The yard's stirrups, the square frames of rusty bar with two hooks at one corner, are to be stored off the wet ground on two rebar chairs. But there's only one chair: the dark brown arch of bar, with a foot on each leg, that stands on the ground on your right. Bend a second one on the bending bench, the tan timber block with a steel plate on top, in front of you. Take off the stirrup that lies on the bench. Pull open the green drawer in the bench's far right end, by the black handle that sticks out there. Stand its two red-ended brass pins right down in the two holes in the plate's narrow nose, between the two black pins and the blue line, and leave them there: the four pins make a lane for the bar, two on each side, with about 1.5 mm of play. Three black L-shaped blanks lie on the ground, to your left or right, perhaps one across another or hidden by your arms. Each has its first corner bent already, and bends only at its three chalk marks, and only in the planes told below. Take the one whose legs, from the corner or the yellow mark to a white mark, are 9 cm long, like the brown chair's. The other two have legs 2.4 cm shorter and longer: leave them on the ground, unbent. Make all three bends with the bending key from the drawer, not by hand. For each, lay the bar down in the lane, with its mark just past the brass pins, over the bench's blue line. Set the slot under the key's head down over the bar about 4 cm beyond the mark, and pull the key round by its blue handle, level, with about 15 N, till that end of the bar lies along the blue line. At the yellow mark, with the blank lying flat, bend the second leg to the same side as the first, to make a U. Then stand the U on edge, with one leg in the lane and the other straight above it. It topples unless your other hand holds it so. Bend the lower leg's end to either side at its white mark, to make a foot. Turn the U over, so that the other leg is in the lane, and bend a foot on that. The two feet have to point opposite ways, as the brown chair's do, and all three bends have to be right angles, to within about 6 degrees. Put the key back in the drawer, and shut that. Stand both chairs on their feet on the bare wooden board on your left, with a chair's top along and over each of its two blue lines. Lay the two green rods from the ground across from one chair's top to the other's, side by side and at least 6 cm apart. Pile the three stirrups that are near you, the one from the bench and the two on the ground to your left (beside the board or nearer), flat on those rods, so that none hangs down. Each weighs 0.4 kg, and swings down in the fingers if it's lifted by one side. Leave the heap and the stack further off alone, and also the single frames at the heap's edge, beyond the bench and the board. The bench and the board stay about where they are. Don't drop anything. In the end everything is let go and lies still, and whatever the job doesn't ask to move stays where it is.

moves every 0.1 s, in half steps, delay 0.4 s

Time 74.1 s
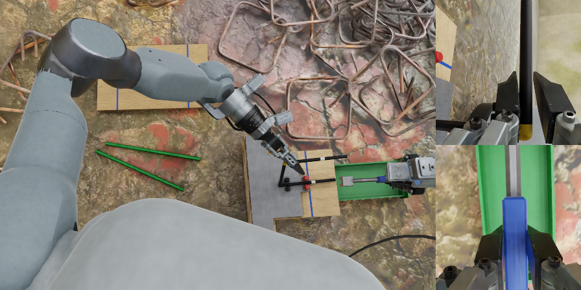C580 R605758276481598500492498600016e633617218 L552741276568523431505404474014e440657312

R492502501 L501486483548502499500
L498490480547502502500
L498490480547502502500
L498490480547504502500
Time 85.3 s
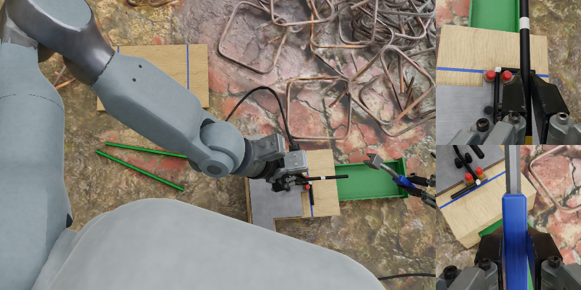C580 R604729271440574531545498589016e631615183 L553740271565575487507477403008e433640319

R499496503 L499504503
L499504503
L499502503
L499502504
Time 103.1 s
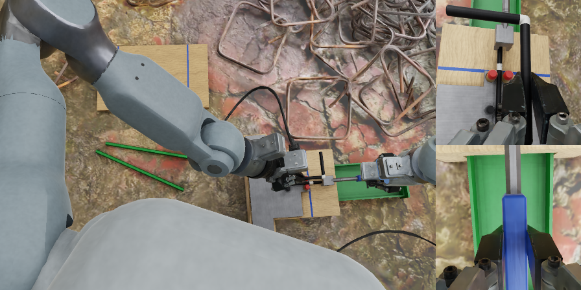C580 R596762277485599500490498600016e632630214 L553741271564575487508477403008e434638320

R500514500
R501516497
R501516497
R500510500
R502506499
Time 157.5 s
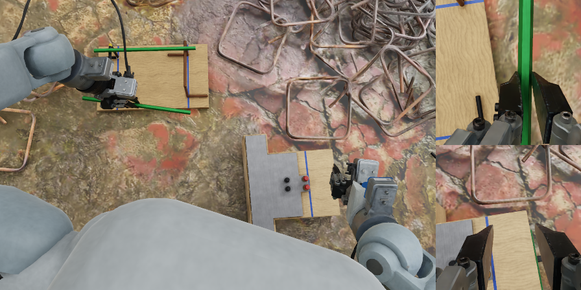C580 R572729279504581558600497497034e627633177 L451755326537593495492498400011e371637272

L499534517
L497522505
L501512504
L503506501
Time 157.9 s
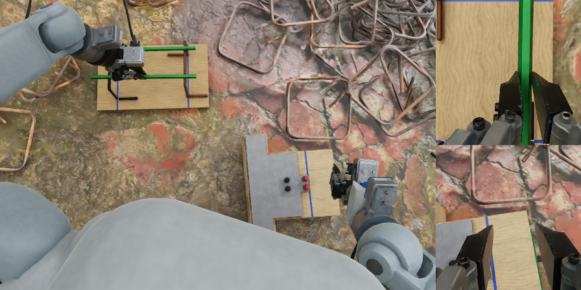C580 R572729279504581558600497497034e627633177 L453763343538592500503498400011e377648277

hold
hold
hold
hold
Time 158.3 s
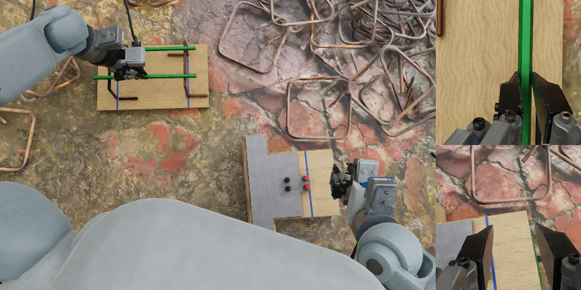C580 R572729279504581558600497497034e627633177 L453766343538593500504498400011e379650278

hold
L500500500500500500521
L500500500500500500521
L500500500500500500518
L501500502500500500506
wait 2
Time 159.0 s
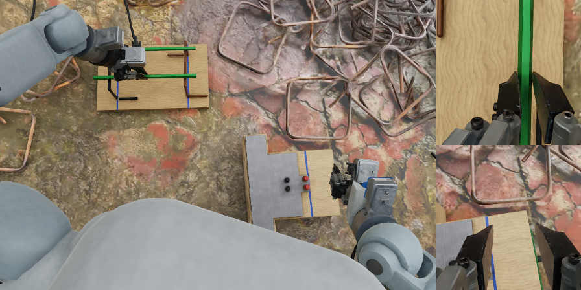C580 R572729279504581558600497497034e627633177 L453766343538592500504498400026e379651278

hold
L494482500
L485466500
L464442505502492499531
L450430508501484497531
L412448514499464498523
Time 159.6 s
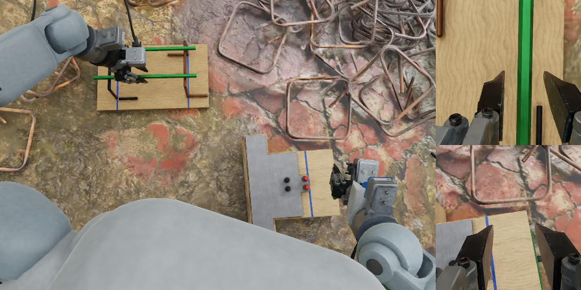C580 R572729279504581558600497497034e627633177 L453766343538593499503498400031e378649278

L390468518499446496507
L370484519499436498500
L370486521501434497500
L371496516501434496500
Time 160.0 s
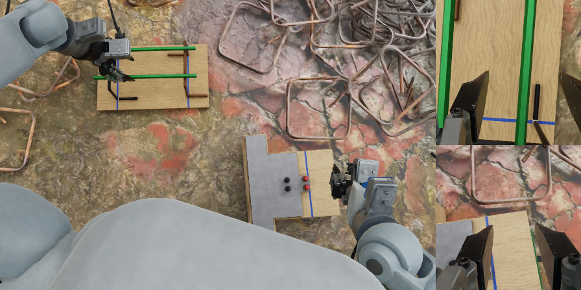C580 R572729279504581558600497497034e627633177 L442754346540592506517498402061e372639273

L371502516501434496500
L367514518501434497500
L368520520502436499500
L368532515502434499500
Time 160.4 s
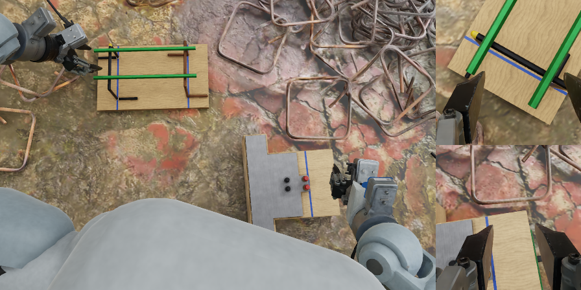C580 R572729279504581558600497497034e627633177 L417750353536590525561497421062e366627266

L369538517504434499500
L375542515502438499500
L381542515502440499500
L401534517504450499500
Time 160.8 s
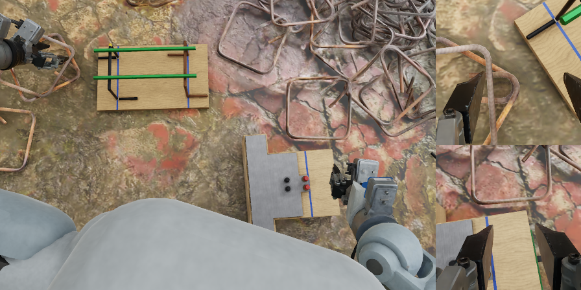C580 R572729279504581558600497497034e627633177 L394753358525588540588496453062e364621264

L420528513504460501500
L446516509503472501500
L466510507500482500500
L484504503500492500500
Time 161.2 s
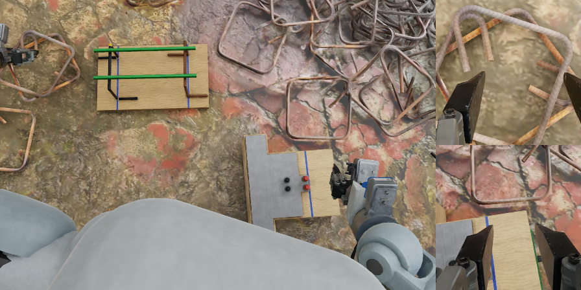C580 R572729279504581558600497497034e627633177 L370760363506587549600496495062e365626264

L494500502
hold
hold
hold
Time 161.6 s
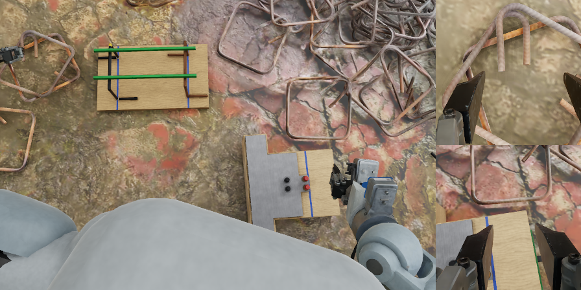C580 R572729279504581558600497497034e627633177 L359764364497587550599496513062e365631264

L499514509
L499530517
L498568534499496498500
L491592551500494500500
L488594548502492499500
L481582540503492501500
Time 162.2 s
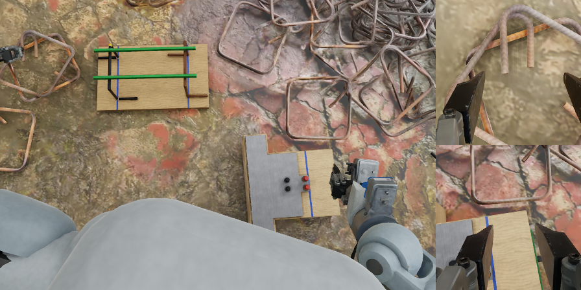C580 R572729279504581558600497497034e627633177 L359765365497586550599496513062e367634265

L479560519
L487544506
L486522502
L492514501
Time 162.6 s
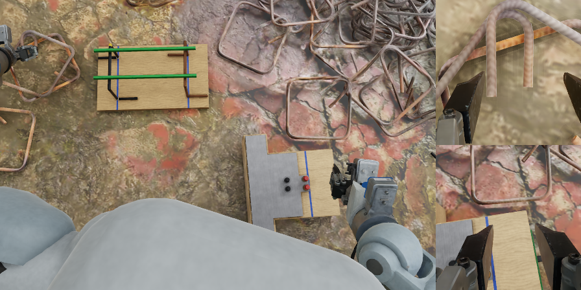C580 R572729279504581558600497497034e627633177 L360785374496586550599495516062e377655270

L497506503
L501504502
L503502501500502500460
L503502501500502500460
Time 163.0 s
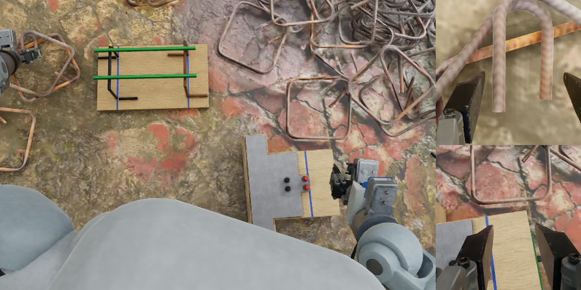C580 R572729279504581558600497497034e627633177 L358791375495586550598496518062e384663274

L503500501500500500460
L503500501500500500460
L502500499500500500460
L502502499500500500460
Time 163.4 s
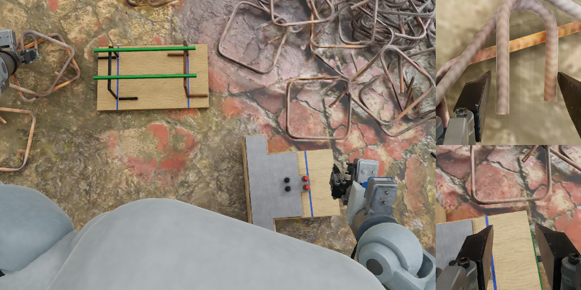C580 R572729279504581558600497497034e627633177 L358792375495586550598496517048e385664274

hold
hold
hold
hold
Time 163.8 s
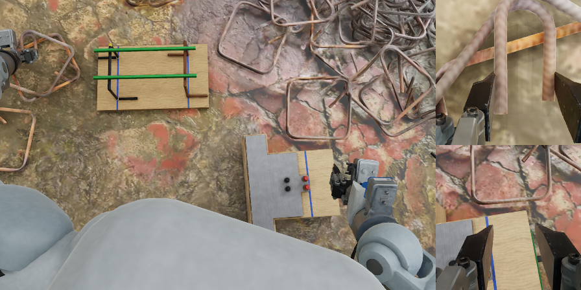C580 R572729279504581558600497497034e627633177 L358792375494586550598496517044e384662273

L500482500
L500464500
L497424503
L498396507
L517390507502508499490
L537396505501512497490
L562414497499520498490
L575422497502528499490
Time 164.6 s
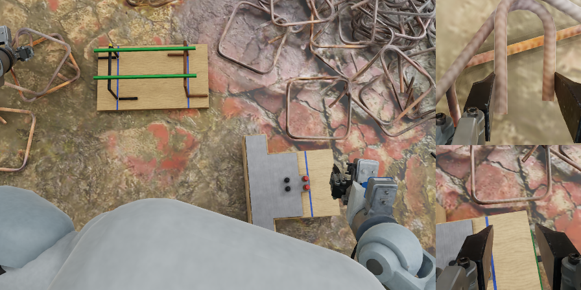C580 R572729279504581558600497497034e627633177 L357783374493587550598497518044e378655271

L599436495502536499490
L609444494502542499490
L625454491502546499490
L631458489504548499490
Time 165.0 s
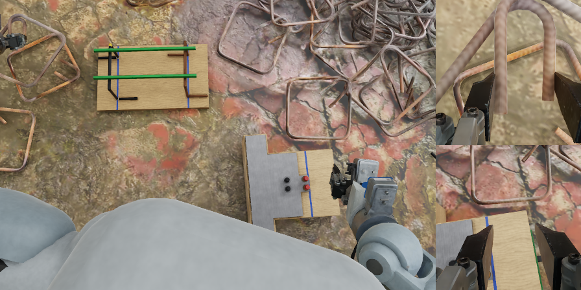C580 R572729279504581558600497497034e627633177 L366762374500586550600497506044e368637266

L639464493504550499490
L637470494504552499490
L637476494504552499490
L638482491503550497490
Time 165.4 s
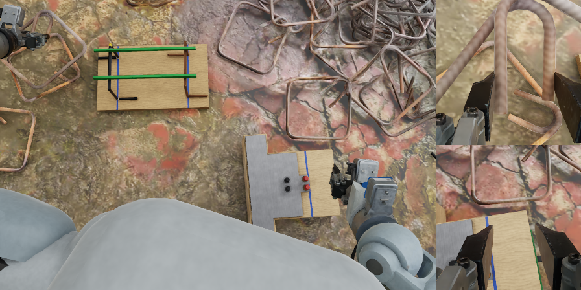C580 R572729279504581558600497497034e627633177 L390754371515586549597497474044e366629266

L639490493503550497490
L637496496503550497490
L637502496503550497490
L633506497504550499490
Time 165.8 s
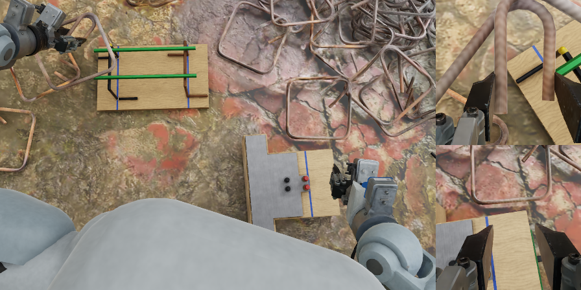C580 R572729279504581558600497497034e627633177 L414751368530586542583498444044e367631267

L621510499504546499490
L615512499503544497490
L568530503503526497490
L528546508501510497490
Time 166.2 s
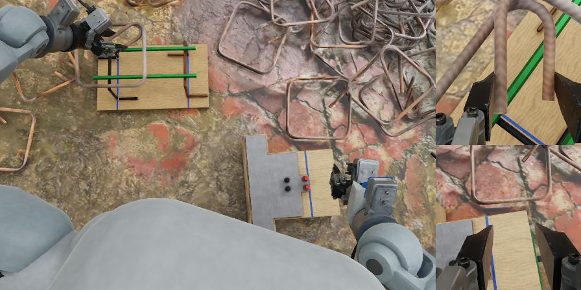C580 R572729279504581558600497497034e627633177 L445753363546585526553498415044e373642273

L494546506
L496528508
L499508509
L498502507
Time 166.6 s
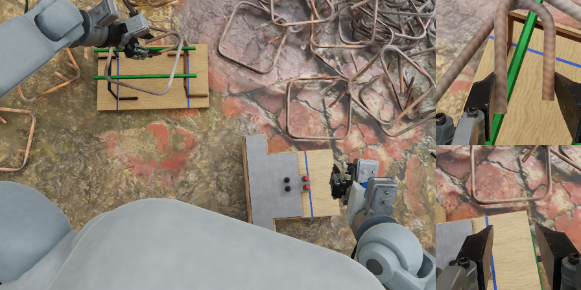C580 R572729279504581558600497497034e627633177 L461759362552584517534498406044e380651279

L498498507
L499498504
L499496504
L499496504
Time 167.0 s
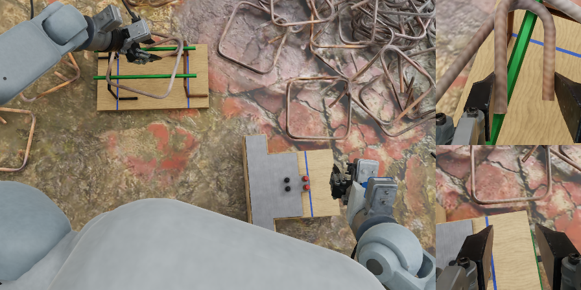C580 R572729279504581558600497497034e627633177 L461764362552584517534498406044e383654280

L499496504
L499496504
L499496504
L499498503
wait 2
L499498503501500502521
L499498503500500500521
L502498499500500500519
L498504494498500501507
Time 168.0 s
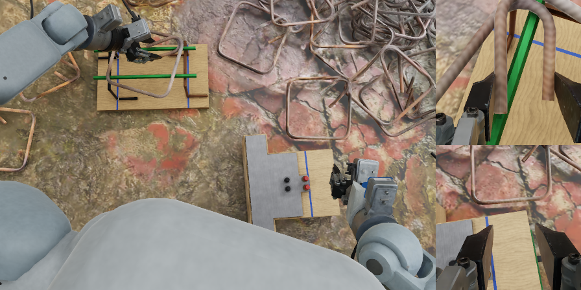C580 R572729279504581558600497497034e627633177 L461763362552584517534498406044e383654280

L498506494
L499504496
L499504496
L499486498
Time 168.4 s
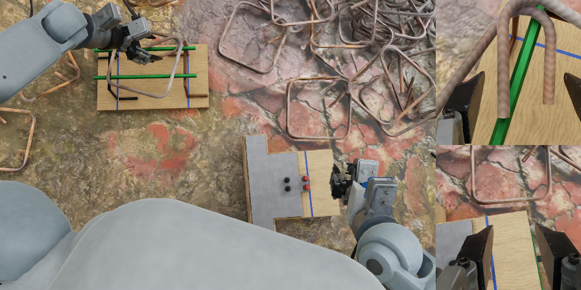C580 R572729279504581558600497497034e627633177 L461763363552584517534499406063e383654280

L499468498
L485444499499506504500
L472430498499512509500
L428450498499524521500
L394478490495536531500
L371492491497540537500
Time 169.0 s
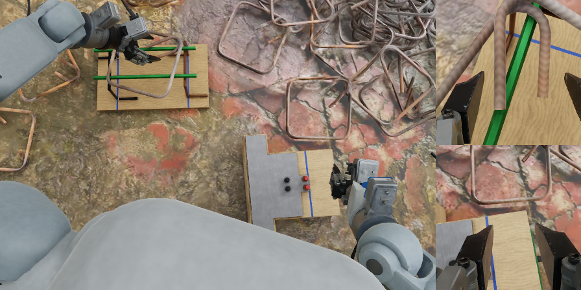C580 R572729279504581558600497497034e627633177 L459758361551585515532497405064e381651280

L366494495500540538500
L369496490502540537500
L372498489503540537500
L374506488505540536500
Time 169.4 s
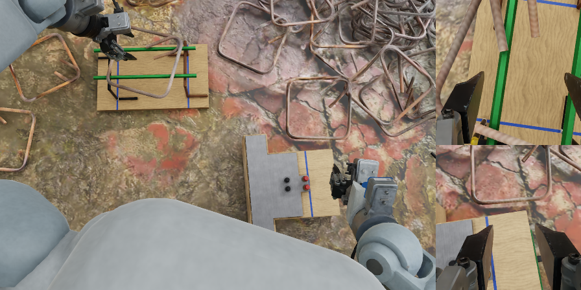C580 R572729279504581558600497497034e627633177 L440753358535594502509499400064e378643282

L382512487507540535500
L399532486509540535500
L415546490512538532500
L443558485510532524500
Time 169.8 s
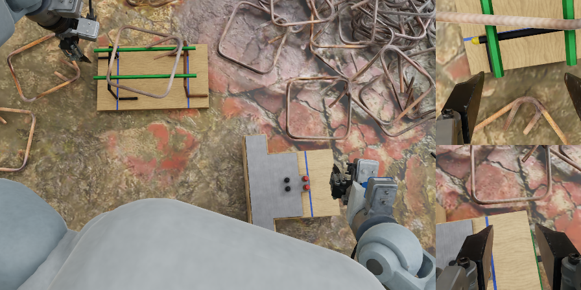C580 R572729279504581558600497497034e627633177 L412754355508600498480500402064e376637282

L455560485509526520500
L476546491504518513500
L487530492502510508500
L492510502503504503500
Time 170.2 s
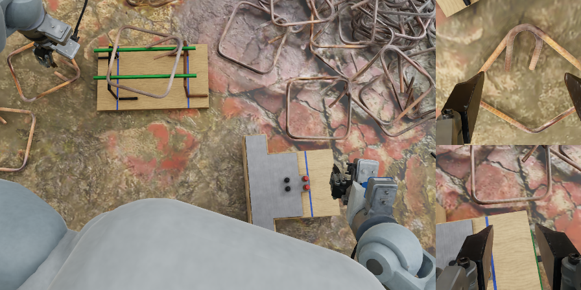C580 R572729279504581558600497497034e627633177 L395761354487599506457500410064e374636281

L494504500
hold
hold
hold
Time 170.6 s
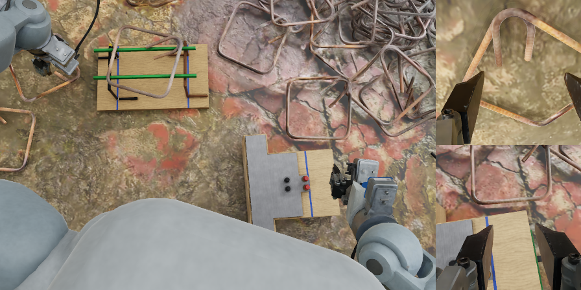C580 R572729279504581558600497497034e627633177 L389769352480597511447499415064e375638280

hold
L494514506500500500505
L489530512500498500505
L475566521500496500500
L463592529500494500500
L459592522499494503500
L462578519499494504500
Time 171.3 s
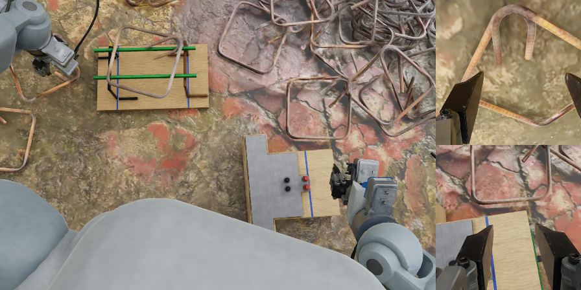C580 R572729279504581558600497497034e627633177 L389772353480597512448500415067e377641282

L474558510
L486544502
L489524499
L495514497
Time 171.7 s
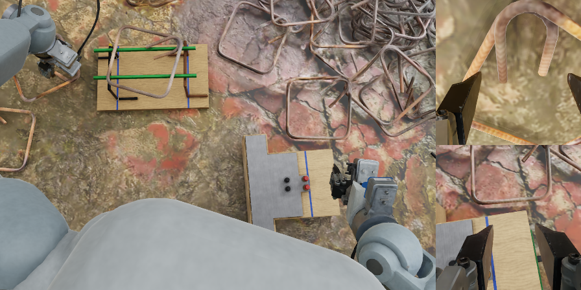C580 R572729279504581558600497497034e627633177 L384789359480597511450500414068e385651287

L500506500
L502506499
L502504499499500498460
L502502499499500498460
